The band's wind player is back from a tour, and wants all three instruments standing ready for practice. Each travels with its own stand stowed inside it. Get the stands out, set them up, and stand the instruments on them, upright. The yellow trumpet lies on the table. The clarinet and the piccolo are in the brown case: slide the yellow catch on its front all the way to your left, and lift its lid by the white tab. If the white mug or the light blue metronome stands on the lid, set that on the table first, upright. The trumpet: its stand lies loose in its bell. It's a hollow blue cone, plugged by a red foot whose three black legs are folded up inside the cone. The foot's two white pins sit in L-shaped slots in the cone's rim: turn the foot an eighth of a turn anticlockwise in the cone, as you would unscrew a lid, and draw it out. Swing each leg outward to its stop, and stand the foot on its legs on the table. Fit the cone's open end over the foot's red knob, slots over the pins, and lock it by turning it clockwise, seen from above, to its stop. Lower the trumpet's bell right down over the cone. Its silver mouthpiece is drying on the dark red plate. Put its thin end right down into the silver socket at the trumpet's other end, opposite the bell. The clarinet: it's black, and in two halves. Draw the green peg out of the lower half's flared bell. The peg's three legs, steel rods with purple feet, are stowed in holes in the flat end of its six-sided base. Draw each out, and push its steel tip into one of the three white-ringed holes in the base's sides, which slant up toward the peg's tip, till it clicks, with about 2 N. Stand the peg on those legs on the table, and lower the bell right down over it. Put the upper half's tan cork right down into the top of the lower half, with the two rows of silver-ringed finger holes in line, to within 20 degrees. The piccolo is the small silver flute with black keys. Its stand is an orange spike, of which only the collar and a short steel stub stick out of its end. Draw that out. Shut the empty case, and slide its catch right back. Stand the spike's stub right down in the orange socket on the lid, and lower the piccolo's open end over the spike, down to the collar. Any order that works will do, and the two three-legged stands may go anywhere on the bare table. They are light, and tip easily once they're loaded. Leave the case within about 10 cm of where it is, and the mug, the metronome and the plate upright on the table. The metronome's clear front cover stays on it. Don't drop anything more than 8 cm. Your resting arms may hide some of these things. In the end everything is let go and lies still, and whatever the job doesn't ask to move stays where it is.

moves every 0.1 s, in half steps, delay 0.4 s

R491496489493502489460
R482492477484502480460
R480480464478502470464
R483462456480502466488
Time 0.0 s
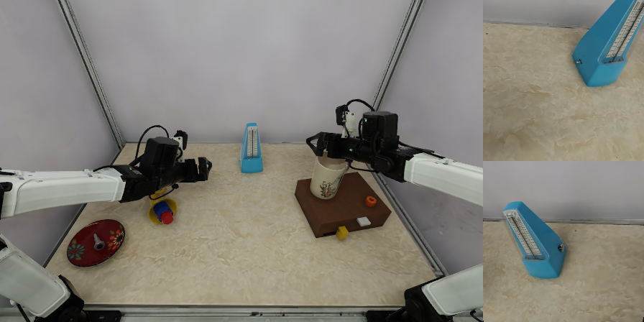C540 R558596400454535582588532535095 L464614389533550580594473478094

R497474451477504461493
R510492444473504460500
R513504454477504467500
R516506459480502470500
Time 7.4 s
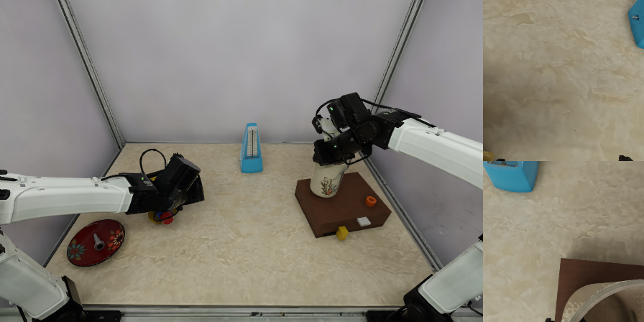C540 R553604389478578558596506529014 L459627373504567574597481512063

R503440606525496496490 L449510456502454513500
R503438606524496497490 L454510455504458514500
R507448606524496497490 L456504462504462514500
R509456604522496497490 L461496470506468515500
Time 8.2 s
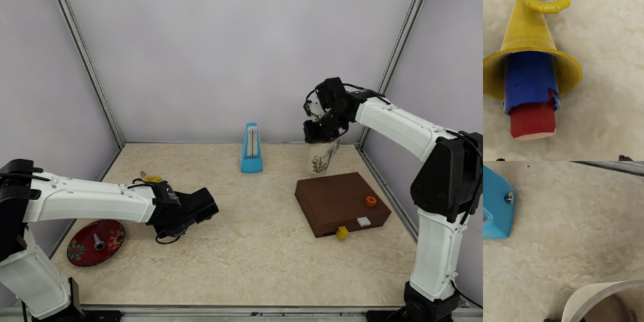C540 R555609419482580558597504525014 L448638357469573561585493552063

R509450568523496499490 L492476506509496509500
R508446558526496498490 L494476506508498509500
R505438554526494498490 L494476506508498509500
R506434557528494499490 L494480506508500509500
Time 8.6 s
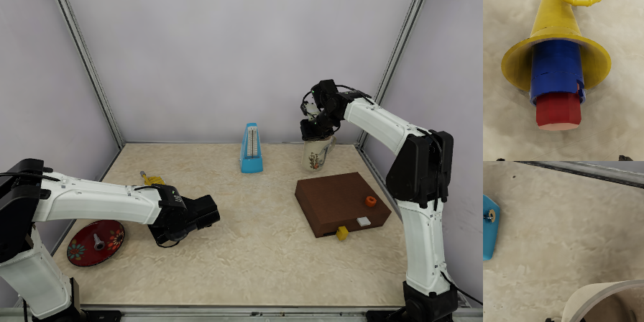C540 R556615430483581557597504524014 L446638355464573558581494558063

R504434556528494499490 L494488504504500508500
R509438549526496498490 L496496501
R510434539526498498490
R509432537526498498490
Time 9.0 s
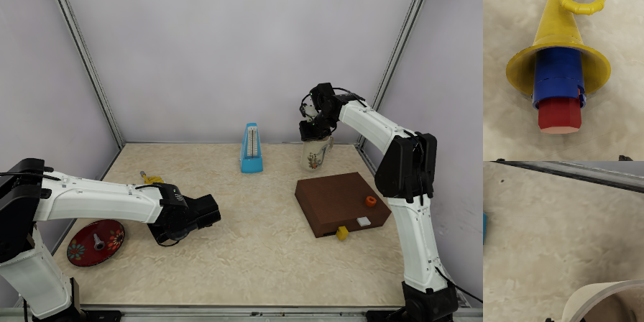C540 R557620436483581556597504524014 L446637355462571560581493559063

R507428536526496498490
R506430540528496499490
R506432544528496499490
R508434540526496498490
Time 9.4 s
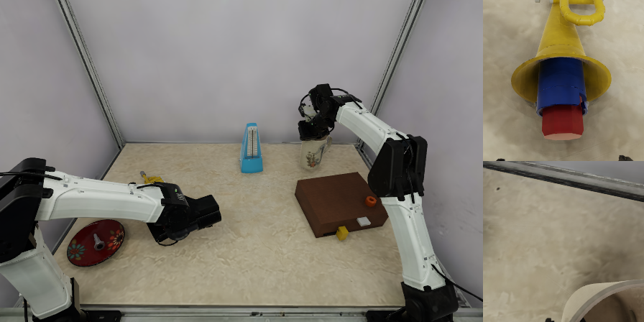C540 R557622440483581556597504524014 L445636356460569560581495559063

R506428538528496499490
R506422532528496499490
R506418525528496499490
R504418525528496499490
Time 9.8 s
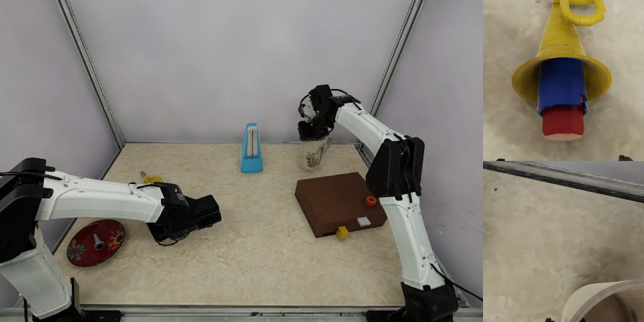C540 R558624442483581556597504524014 L445635356460569560581495559063

R504418525528496499490
R504420525525498500490
R505422523525500500490
R503428518521500501490
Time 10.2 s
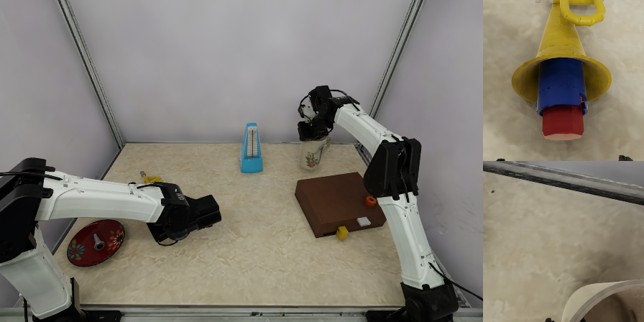C540 R558624443482581556597504524014 L445635356460569560581495559063

R503450509515500501490
R504466501508502501490
R503478497
R503486497
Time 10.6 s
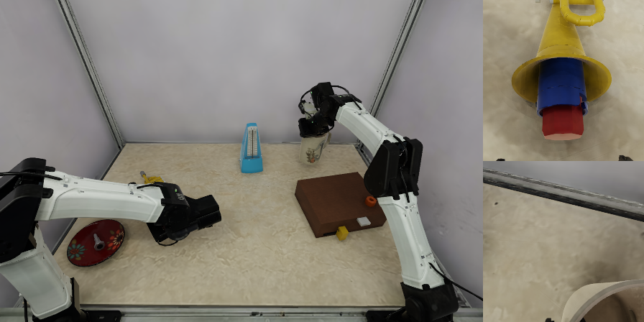C540 R558619446481576562596502527014 L445635356460569560581495559063

R503496499
R500508500
R500520500
R499524497494500500490
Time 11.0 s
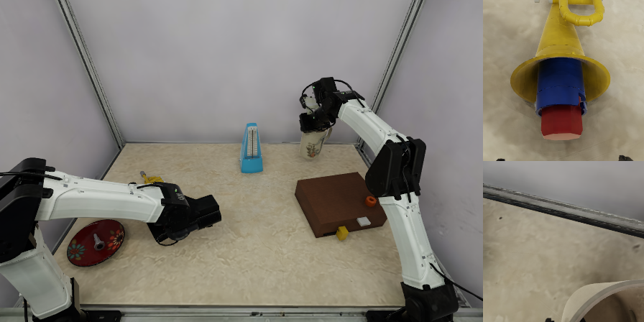C540 R558613446481573566596501527014 L446635356460569561581495559063

R499524497494500500490
R498520499
R498514499
R500512500
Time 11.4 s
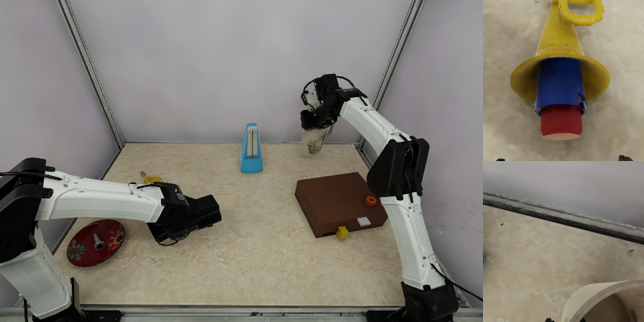C540 R558612446481572567596501526014 L446635356460569561581495559063

R498512499
R496528501496502499490 L492522512496500505500
R494542500496502494490 L487544525490500511500
R494554500496502494490 L480556534487500513500
R499552502498502493490 L473560535487500513500
R499532504 L475546530493502508500
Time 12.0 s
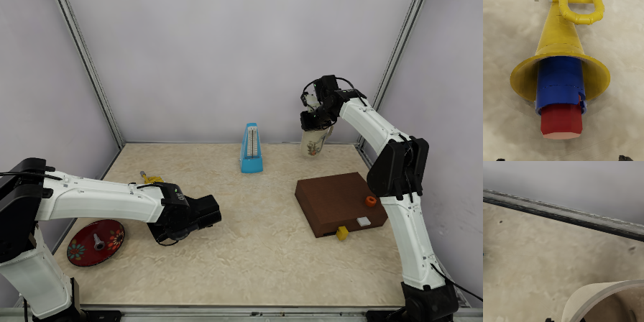C540 R558613446481573566597501526014 L446636356460569560581495559063

R496508507507502498490 L475538523496504507500
R495490509511500499490 L475532511496504507500
R493484508513500500490 L478526503496502507500
R494490504510500501490 L482518498496502507500
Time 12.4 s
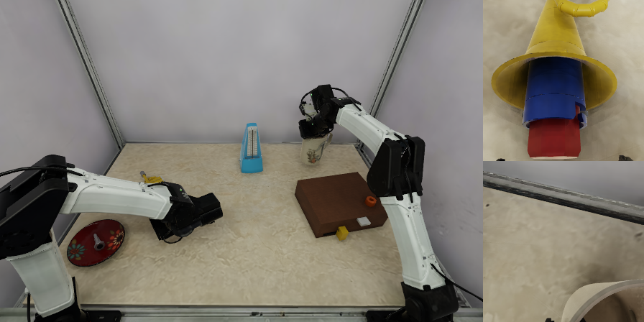C540 R559625445485578561597500525014 L445642361458570557580500560063

R496494499508500501490 L482516496496500507500
R496486499508500501490 L480516496495500509500
R496492499506500500490 L479516493495500509500
R496494499 L481514494496500507500
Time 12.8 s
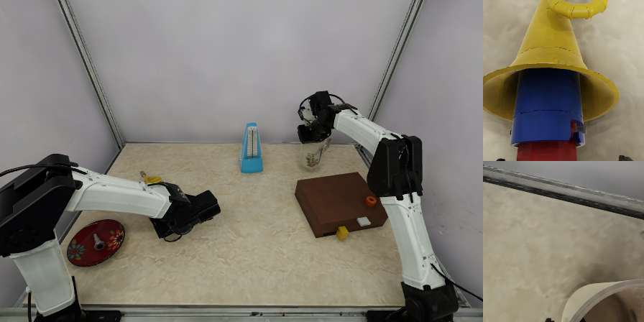C540 R559629446485577562597499524014 L444644363458570558581500559063

R495500496 L484508497496500505500
R496506494 L494502500
R496510492
R496510492
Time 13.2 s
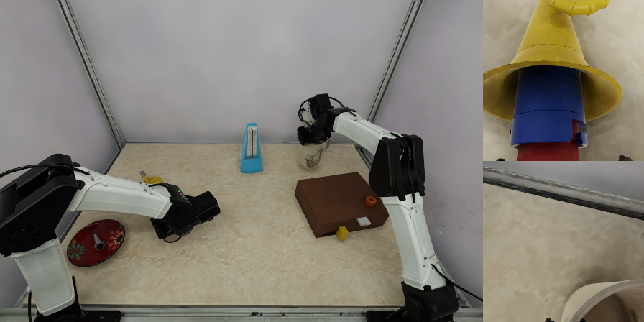C540 R559630447485576564597499524014 L443646363457570557581502558063

R496510492
R497510491
R497510491
R497510491
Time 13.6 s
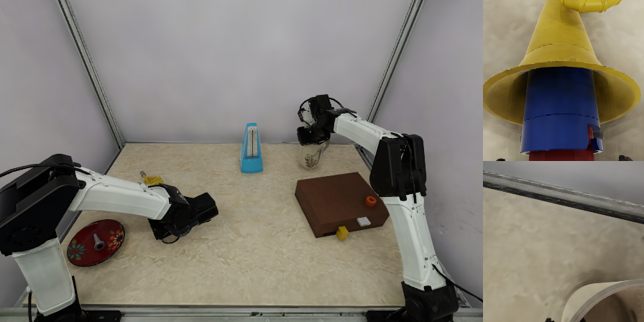C540 R559629447484574565597499524014 L441646363456570556581505558063

R497510491
R497510491
R499510491
R499510491
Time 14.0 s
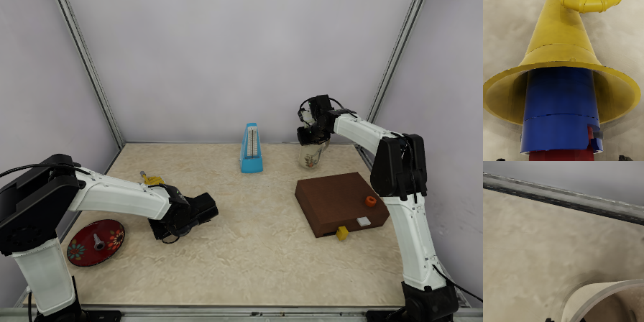C540 R559629447484574566597499524014 L441646363456570556581505558063

R498510493
R500510494
R500508494
R500508494
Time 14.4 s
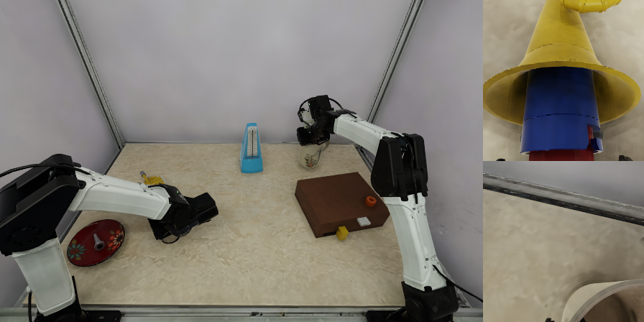C540 R559629447485573566597498524014 L441646363456570556581505558063

R500508494
R500508494
R500508494
R500508494
R500508494
R500508494
R500508494
R500508494
R500508494
R500508494
R500508494
R499508496
R499506496
R499506496
R499506497
R499506497
R499506497 L500500500500500500460
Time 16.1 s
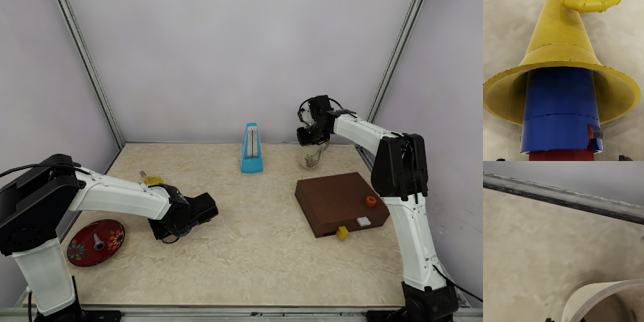C540 R559629447485574566597498524014 L441646363456570556581505558063

R499506497 L500500500500500500460
R498506499 L500500500500500500460
R498506499 L500500500500500500466
R498506499 L500500500500500500466
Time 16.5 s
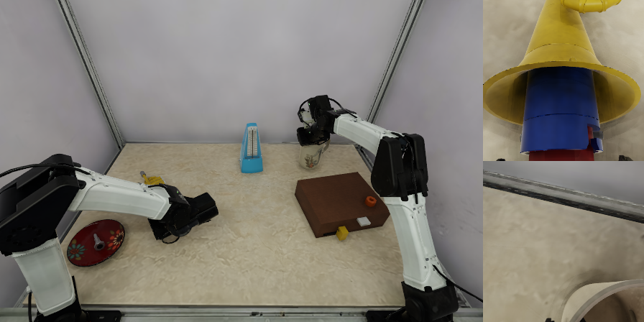C540 R559629447485574566597498524014 L441646363456570556581505558056

R500506500 L500500500500500500466
R500506500
R498506499
R500504500
